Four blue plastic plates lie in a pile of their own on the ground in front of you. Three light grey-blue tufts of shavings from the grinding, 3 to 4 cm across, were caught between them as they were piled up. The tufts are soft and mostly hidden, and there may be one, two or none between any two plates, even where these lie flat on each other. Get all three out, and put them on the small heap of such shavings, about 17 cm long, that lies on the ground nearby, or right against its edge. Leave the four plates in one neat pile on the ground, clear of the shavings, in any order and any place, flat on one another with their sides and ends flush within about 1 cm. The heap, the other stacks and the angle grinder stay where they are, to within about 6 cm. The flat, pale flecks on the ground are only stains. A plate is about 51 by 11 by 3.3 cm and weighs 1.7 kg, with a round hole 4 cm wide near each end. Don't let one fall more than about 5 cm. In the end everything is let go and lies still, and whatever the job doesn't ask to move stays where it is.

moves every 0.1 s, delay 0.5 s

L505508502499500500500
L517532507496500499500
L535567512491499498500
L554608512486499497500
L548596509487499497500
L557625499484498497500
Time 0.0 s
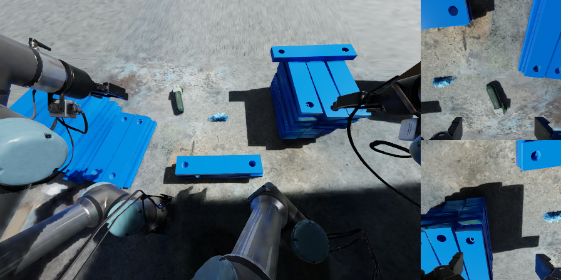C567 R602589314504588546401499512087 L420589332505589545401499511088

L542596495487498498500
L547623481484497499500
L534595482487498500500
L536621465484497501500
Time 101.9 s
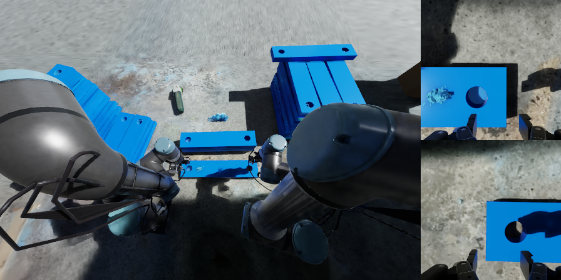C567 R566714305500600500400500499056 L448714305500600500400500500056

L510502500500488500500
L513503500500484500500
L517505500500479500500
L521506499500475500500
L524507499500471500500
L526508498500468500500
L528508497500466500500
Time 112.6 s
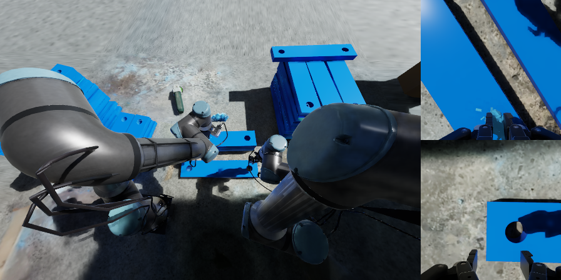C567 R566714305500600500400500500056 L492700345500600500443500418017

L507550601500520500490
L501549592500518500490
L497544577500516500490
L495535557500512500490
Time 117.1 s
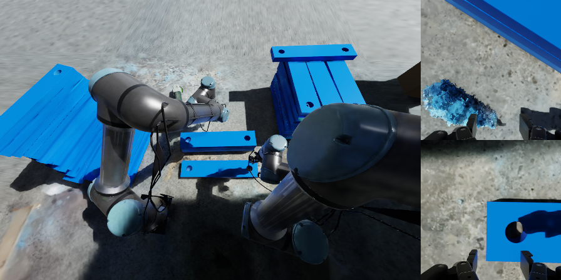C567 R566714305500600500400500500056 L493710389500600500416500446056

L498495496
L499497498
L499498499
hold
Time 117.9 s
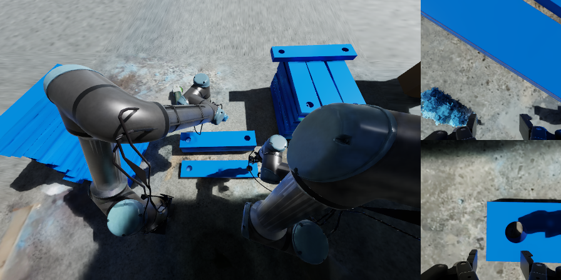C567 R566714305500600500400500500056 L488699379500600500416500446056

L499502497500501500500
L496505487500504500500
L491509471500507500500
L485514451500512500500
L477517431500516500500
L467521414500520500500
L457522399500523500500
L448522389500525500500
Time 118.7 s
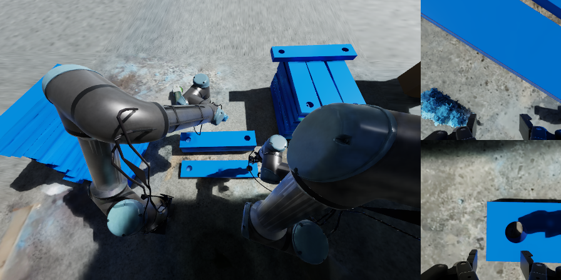C567 R566714305500600500400500500056 L487699378500600500415500447056

L440520382500526500500
L451514409500520500500
L447512409500520499500
L444509412500520499500
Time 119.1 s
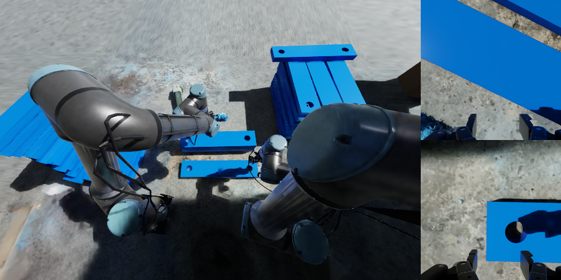C567 R566714305500600500400500500056 L482703364499600500410499457056

L440508411500520499500
L440506415500519500500
L446504426500517500500
L458502444500513500500
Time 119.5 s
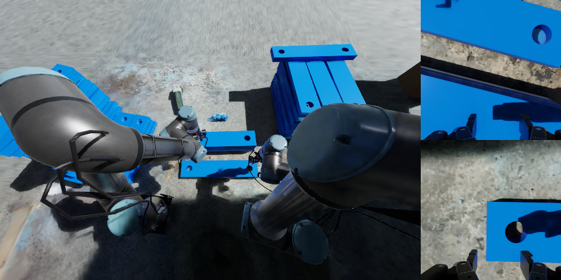C567 R566714305500600500400500500056 L469708335499600500403499478056

L472501464500509500500
L483500479500505500500
L492500489
L496500495
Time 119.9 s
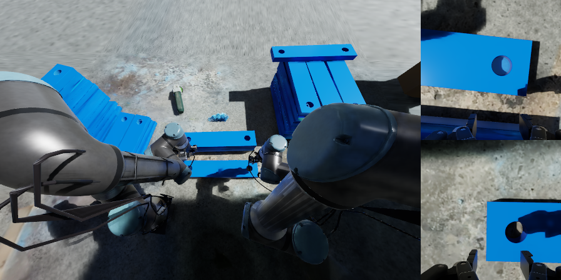C567 R566714305500600500400500500056 L455710315500600500400500493056

L499500498
hold
hold
hold
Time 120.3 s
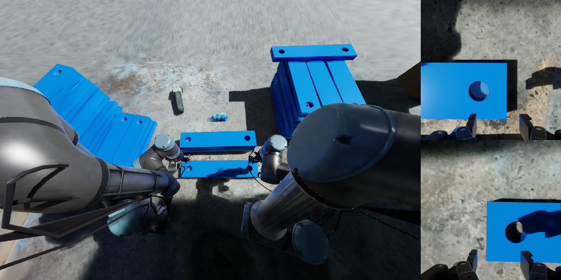C567 R566714305500600500400500500056 L449710306500600500400500500056

hold
R500504499 L500506498
R500509497 L500511496
R500513495 L499517494
R500516493 L499521493
R500517492500501500500 L498523493
R500514494 L499519494
R500515493 L498519494
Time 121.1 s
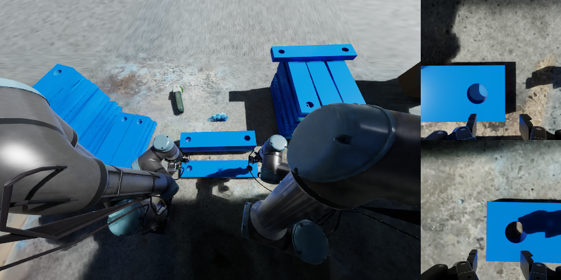C567 R566714305500600500400500500056 L448710305500600500400500501056

R500515493 L499520494
R501517493 L499521493
R501517492 L499523493
R501518492 L498524493
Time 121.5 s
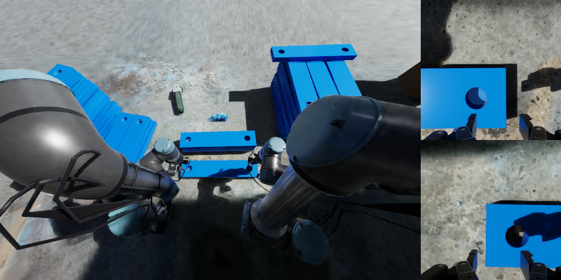C567 R566718303500600500400500500056 L448715304500600500400500501056

R501515494 L498520494
R500516495 L498519495
R500516497 L499518497
R500517498 L499518498
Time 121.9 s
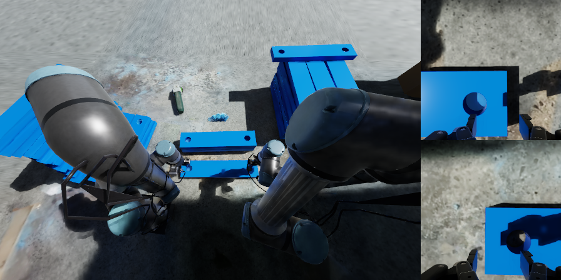C567 R566722302500600500400500500056 L448720303500600500400500501056

R500517499 L499517499
R500516500 L500517500
R501515500 L500515500
R501513500 L500514500
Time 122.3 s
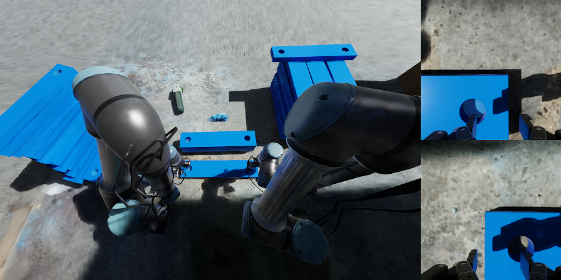C567 R566725300500600500400500500056 L448724301500600500400500501056

R501512500 L500513500
R501511501 L500512500
R500510501 L500511500
R500509501 L500510500
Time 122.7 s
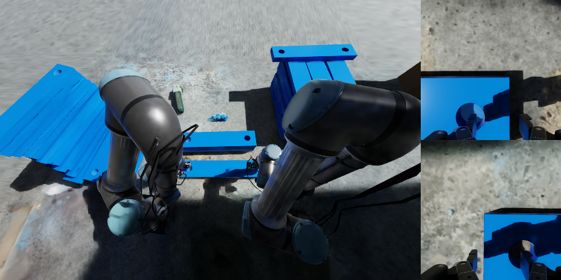C567 R566729300500600500400500500056 L448729301500600500400500501056

R500508500 L500509500
R500508500 L500508500
R500507500 L500507500
R500506500 L500507500
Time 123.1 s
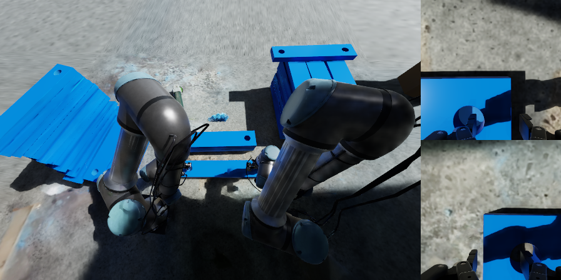C567 R566732300500600500400500500056 L448731301500600500400500501056

R500506500 L500506500
R500505500 L500506500
R500505500 L500505500
R500505501 L500505500
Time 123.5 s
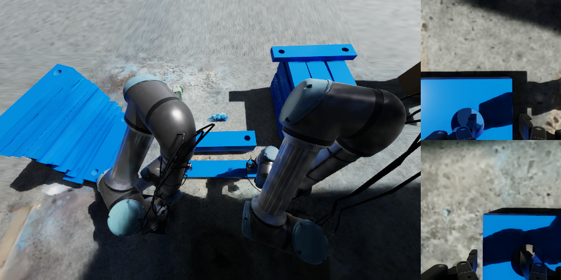C567 R566734300500600500400500500056 L448733301500600500400500501056

R500504501 L500505500
R500504501 L500505500
R500504500 L500505500
R500504500 L500505500
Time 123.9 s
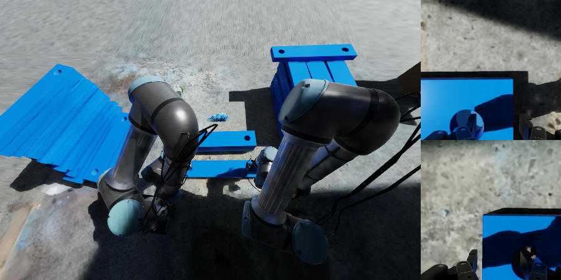C567 R566735300500600500400500500056 L448735301500600500400500501056

R500504500 L500504500
R500504500 L500504500
R500504500 L500504500
R500503500500501500460 L500504500500500500460
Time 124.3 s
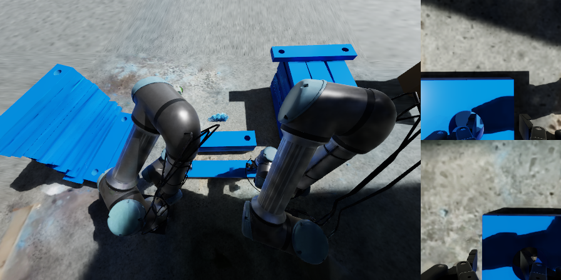C567 R566736300500600500400500500056 L448736301500600500400500501056

R500502500500501500460 L499503500500500500460
R500501501500501500460 L499502500500500500460
R500501501
R500501501500500500460 L500501500500500500460
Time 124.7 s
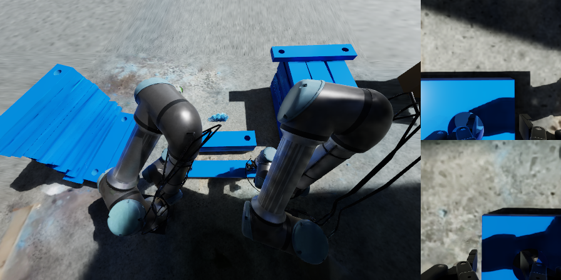C567 R566737300500600500400500500056 L448737301500600500400500501056

R500500500500500501462 L499501500500500500461
R500500500500500501462 L499501500500500500461
R500500500500500501462 L499501500500500500461
hold
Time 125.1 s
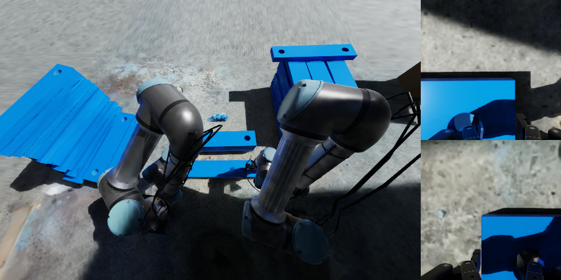C567 R566738300500600500400500501038 L448737301500600500400500501039

hold
hold
hold
hold
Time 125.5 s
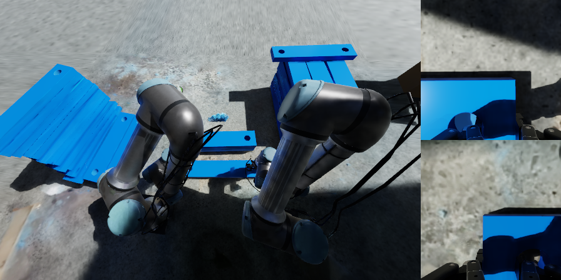C567 R566738300500600500400500501038 L448737301500600500400500501039

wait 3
R500490500 L499491500
R500480500 L499481500
R501462500 L499463500
R501447500 L499448500
R501436500 L499437500
R500429500 L499430499
R500427515 L498428515
R499427531 L497428531
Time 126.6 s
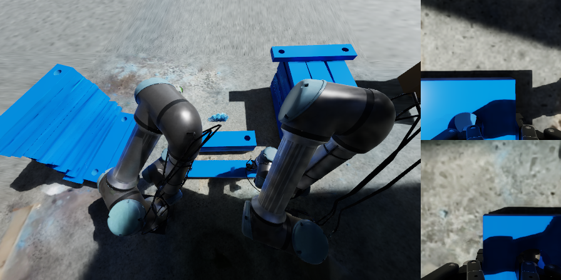C567 R566736300499600500400499501038 L448736301500600500400500501039

R499445536 L497446536
R499462537 L497463536
R499478533 L497479532
R499489530 L497490528
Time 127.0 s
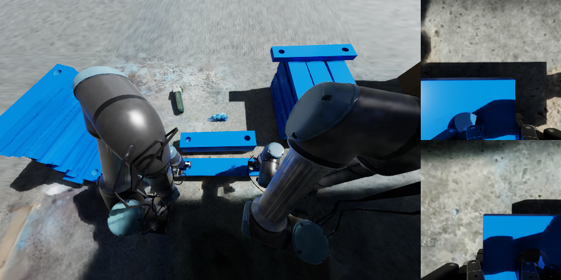C567 R567722300499600500400499501038 L448722301500600500400500501039

R500495528 L497496526
R500498527 L497499525
R500500524 L498501523
R500501524 L498502523
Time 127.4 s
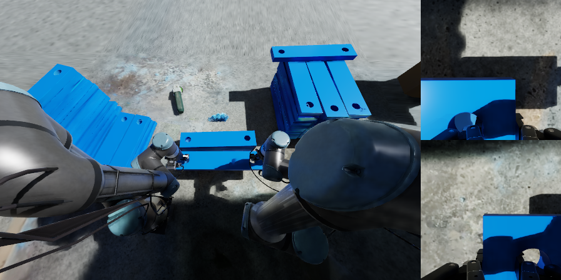C567 R566708307499600500400499501038 L448708309500600500400500501039

R500501524 L498503523
R500502525 L498503523
R500502525500499500490 L498503523500499501490
R500502526 L498503524
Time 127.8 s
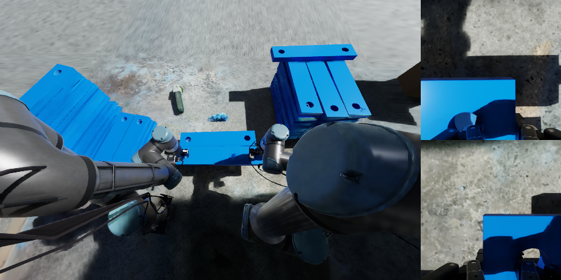C567 R566707314499600500400499501038 L448706315501600500400501501039

R500501526 L498503524
R500501524 L498502522
R500501524 L498502523
R500501524 L497502523
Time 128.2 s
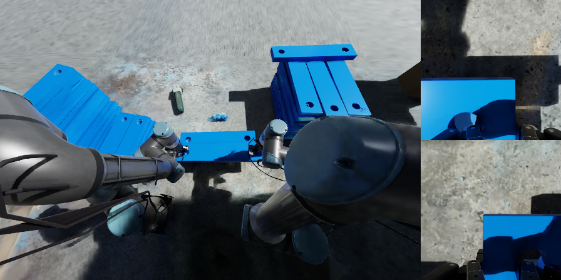C567 R566707319499600500400499501038 L447707320501600500400501501039

R500502524 L497503523
R500502525 L497503524
R500502525 L497503524
R500502526 L497503524
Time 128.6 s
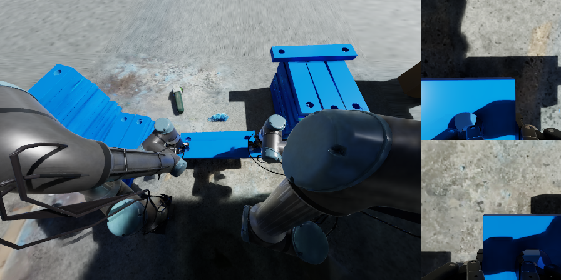C567 R566707326499600500400499500038 L447707326500600500400500501039

R500501524 L498503522
R500501523 L498503521500499500490
R500501522 L498502520
R500501521500499499490 L498502519
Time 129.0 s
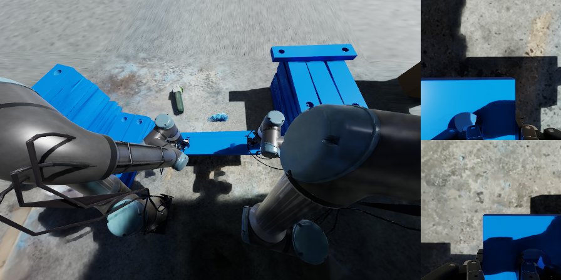C567 R565708331499600500400499500038 L447708332500600500400500501039

R500501519 L498502518
R500501517 L498502516
R501500516 L498502515
R501500514 L498502514
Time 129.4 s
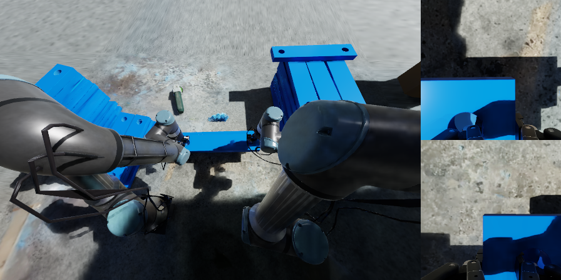C567 R565709336499600500400499500038 L447708336500600500400500501039

R501500513 L498502512
R501500512 L498501511
R500500510 L498501510
R500500510 L498501509
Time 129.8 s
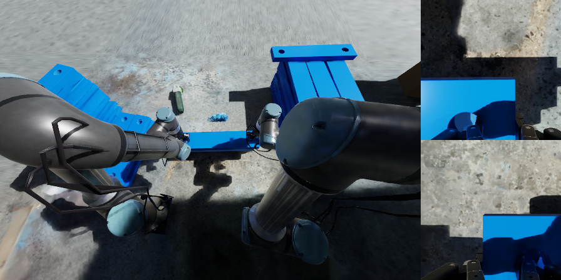C567 R565709341499600500400499500038 L447709340500600500400500500039

R501500509 L498501508
R501500508 L499501508
R501500507 L499501507
R501500507 L499501507
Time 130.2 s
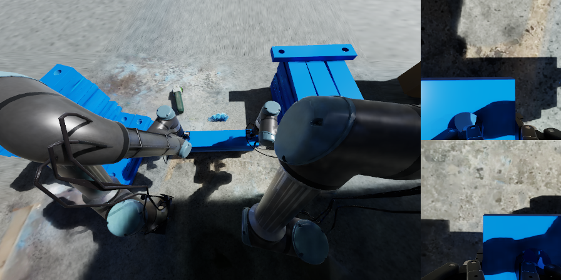C567 R565709344499600499400499499038 L447709344500600500400500500039

R501500506 L498501506
R500501504 L498502504
R500502503 L498503503
R501503502 L498504502
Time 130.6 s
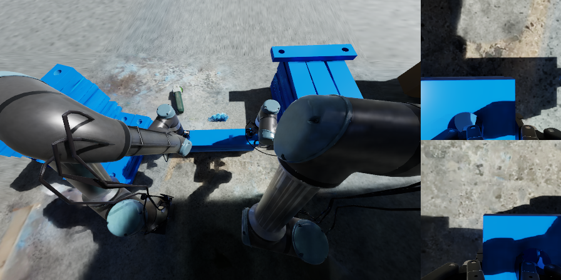C567 R565709346500600499400500499038 L447709345500600500400500500039

R501503502 L499504501
R501503502 L499504501
R501503502 L499504501
R501503502 L499504501
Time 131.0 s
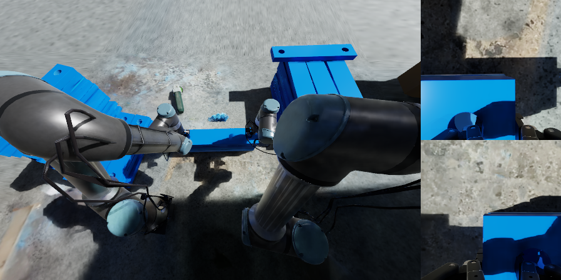C567 R565709347500600499400500499038 L447709346500600500400500500039

R501503501 L499504501
R501503501 L499505501
R501503501 L499504501
R501502501 L499503501
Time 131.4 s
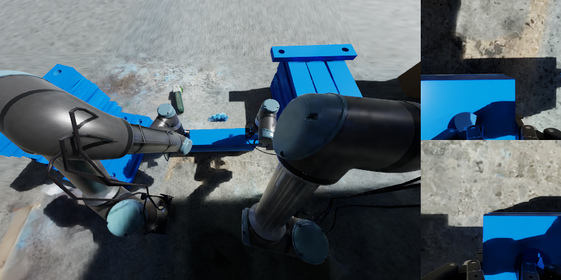C567 R565710347500600499400500499038 L447710346500600500400500500039

L499502500
L499502500
L499501500
hold
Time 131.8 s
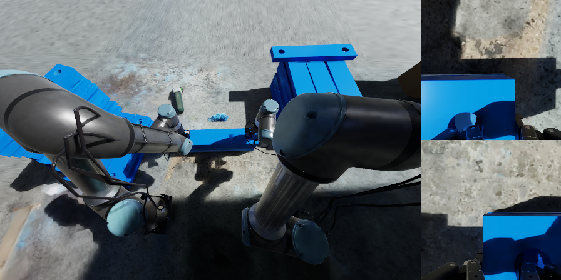C567 R565711347500600499400500499038 L447711347500600500400500500039

hold
hold
hold
R500500500501500500518 L498500500500499500517
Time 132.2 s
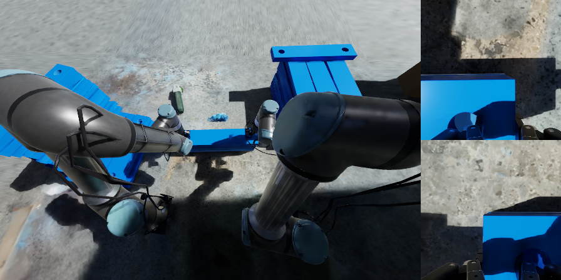C567 R565712347500600499400500499038 L447712347500600500400500500039

R500500500501500500518 L498500500500499500517
R500500500500500500518 L498500500500499500517
R500500500500500500518 L499500500500499500517
R501500500500500500518 L499500500500499500517
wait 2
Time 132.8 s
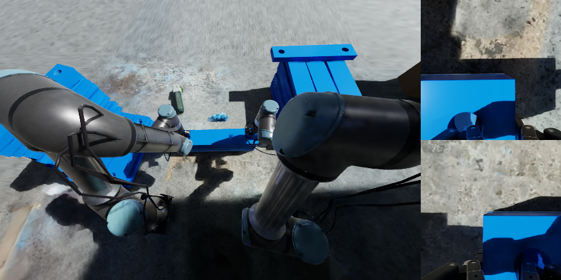C567 R565712347500600500400500499038 L447712347500600500400500500039

hold
hold
hold
hold
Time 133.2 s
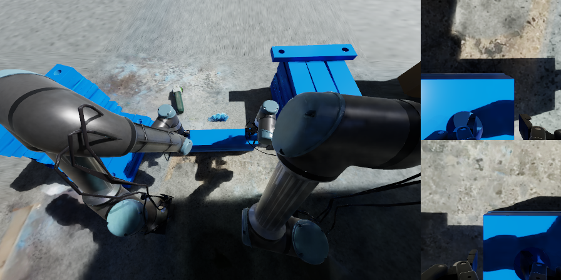C567 R565712347500600500400500499056 L446712347500600500400500499056

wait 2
R499484500 L500484500
R500468500 L500468500
R503446494 L495446494
R507430489 L490430489
R511419483 L486419483
R514413478 L482413479
R511432481 L485432482
R508453485 L488453486
R505473490 L492473490
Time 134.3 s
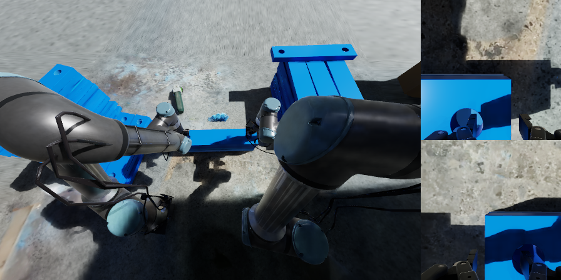C567 R565705347500600500400500499056 L446706346500600500400500499056

R504487493 L495486494
R503494495 L496493496
R503497496 L496497496
R502499496 L497498497
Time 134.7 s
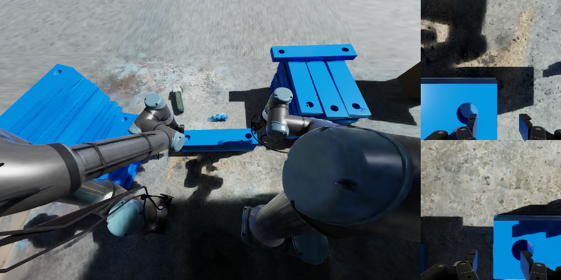C567 R568687343500600500400500499056 L442687342500600500400500499056

R502499496 L497499497
R502500496 L497499497
R502500496 L497499497
R502500497 L497499497
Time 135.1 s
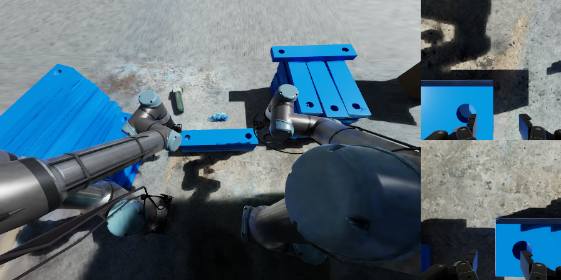C567 R569682341500600500400500499056 L441682340500600500400500499056

R502499497 L497499497
R502499497 L497499497
R502499497 L498499497
R502500498 L498499497
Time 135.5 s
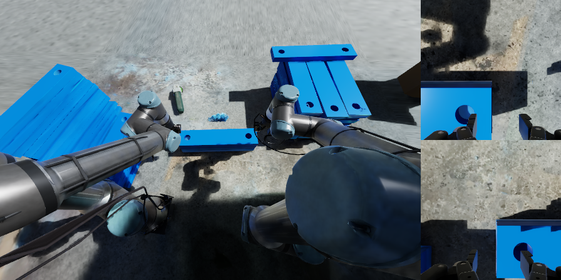C567 R570682340500600500400500499056 L440682339500600500400500499056

R501500499 L499500498
hold
hold
hold
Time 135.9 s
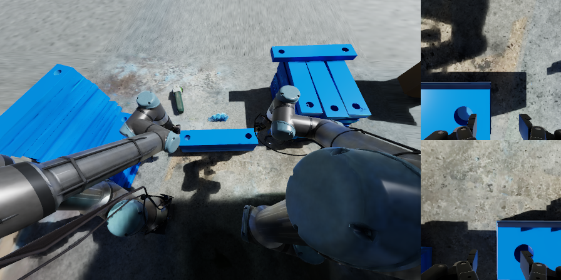C567 R570682339500600500400500499056 L439682339500600500400500499056

hold
hold
hold
hold
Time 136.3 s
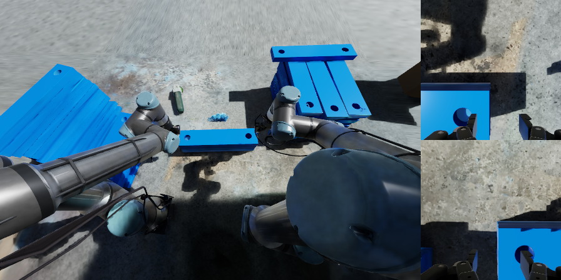C567 R570682339500600500400500499056 L439682338500600500400500499056

hold
hold
hold
hold
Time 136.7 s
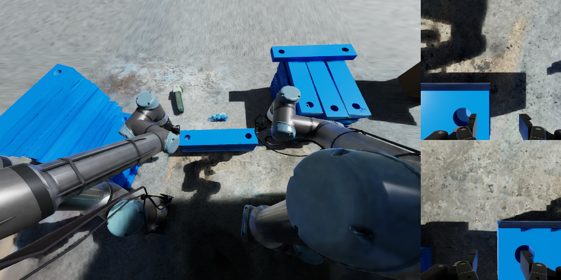C567 R570682339500600500400500499056 L439682338500600500400500499056

hold
hold
hold
hold
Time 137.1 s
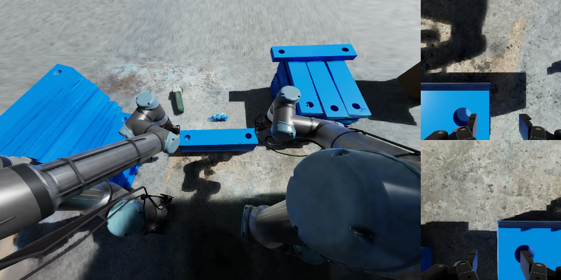C567 R570682339500600500400500499056 L439682338500600500400500499056

done
